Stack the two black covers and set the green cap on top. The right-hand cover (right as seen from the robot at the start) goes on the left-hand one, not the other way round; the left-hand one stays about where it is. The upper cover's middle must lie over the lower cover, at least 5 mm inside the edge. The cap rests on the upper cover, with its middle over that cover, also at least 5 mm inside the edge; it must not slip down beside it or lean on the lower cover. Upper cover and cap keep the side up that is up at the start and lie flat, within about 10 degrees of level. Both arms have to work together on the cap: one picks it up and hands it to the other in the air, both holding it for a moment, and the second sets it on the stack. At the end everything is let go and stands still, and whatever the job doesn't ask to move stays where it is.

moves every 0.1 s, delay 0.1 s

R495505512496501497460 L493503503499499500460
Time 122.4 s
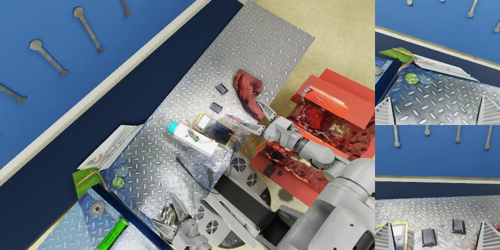C573 R563745341433535565569497572120e665707215 L473750246433536564558473577119e600705143

R490509525493501494460 L486505506497499501460
R485505533492501493465 L481507509496499501470e469531494
R482503534492501494489 L479507511496499501494e463532492
R481503536492501493495e445569595 L480507513496500501500
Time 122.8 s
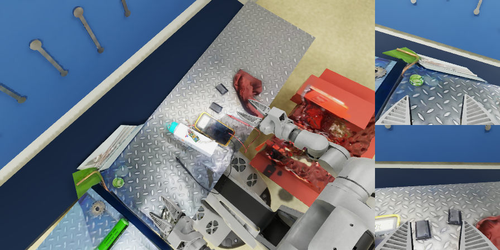C573 R561752350439549562570498571066e656727230 L467753247431539561557477579070e594713144

R485498527495501496500e476539580 L486503509
R490498529498501497500 L485504508498499501500
R495502520496501495500 L490504505e480511496
R494506528493502491500e509497607 L487505507498500501500e474515498
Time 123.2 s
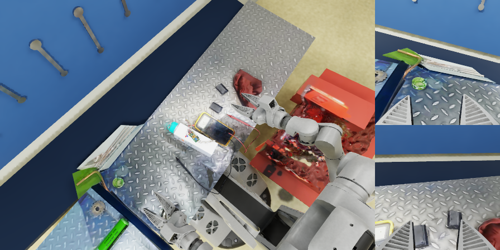C573 R555753358441555558570501571063e648742259 L461755251430540559556480580069e584723145

R493508537490502489500e537466633 L481506508496500502500
R497504538492503490500e546454621 L485505507497499501500
R500509546489505487500e553421634 L483505508497499501500
R501515550487505484500e538404630 L479508510496499501500
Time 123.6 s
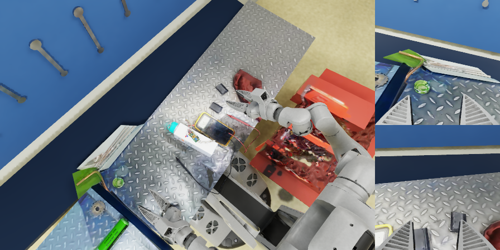C573 R549755363442562553569503572063e655736287 L455757253429542556555484582069e575729147

R502517554488506483500e514403615 L476508511496498501500
R503516555488507482500e492405599 L473510513495498501500
R502511553489507483500e472422580 L470513514494498502500e462520521
R502492549496506490500e473455546 L478508511496499502500e472513513
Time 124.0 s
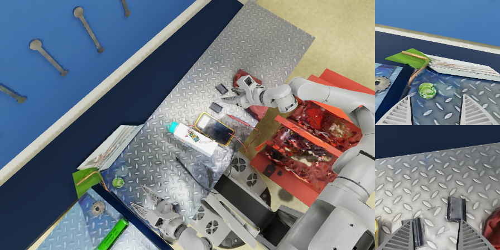C573 R547768372458582538571504570063e660711321 L445762257427545551553490584069e565738155

R496489538495505493500e469469536 L479510510496499501500
R493496525492503492500 L477515510495499501500
R490490523495502495500e470473527 L480512509496499501500
R489488523495502495500e469472525 L484511507497499501500
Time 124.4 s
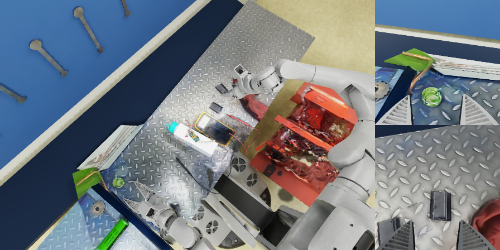C573 R549774379473592529575501566063e649698335 L436767261425547548552496585069e554742161

R488487520495502496500 L486513506
R484485518496502498500 L488511505498499501500
R486487514497501499500 L490508504
R491494508497500498500 L492505504499499501500
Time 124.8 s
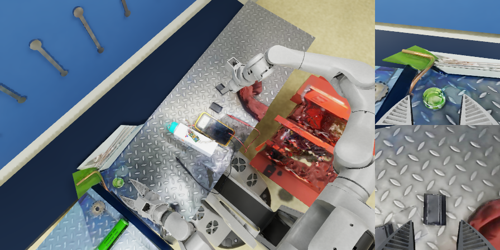C573 R548775384481596522577501564063e639691342 L431772263425548545551499586069e550744164

R495500504497500497500 L493504502
R494498503 L494504502499500501500
R495498502498500499500 L494503501
R499502500497500498500 L496502502
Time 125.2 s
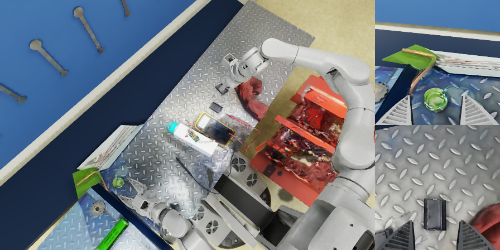C573 R546775386484597518577501563063e633689345 L429775264424548544550500586069e548744165

R497501501498500498500e490490505 L496502503499500500500
R498502500498500498500e491488505 L496503503
R492493505 L497503502
R494495503 L498502500
